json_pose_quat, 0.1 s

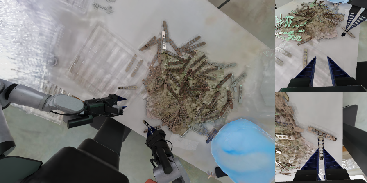R 190 -196 55, 4 17 -99, -97 25 0, 15. L 251 24 74, 36 -68 -64, -89 -46 0, 42. Camera 449 70 756, -15 -10 -98, 54 -84 0
{"right": {"position": [0.190, -0.196, 0.055], "rotation": [0.066, -0.609, 0.788, 0.054], "gripper": 0.015}, "left": {"position": [0.251, 0.024, 0.074], "rotation": [0.218, 0.775, -0.469, 0.363], "gripper": 0.042}}

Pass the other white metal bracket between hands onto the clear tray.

{"right": {"position": [0.194, -0.168, 0.057], "rotation": [0.068, -0.653, 0.752, 0.058], "gripper": 0.000}}
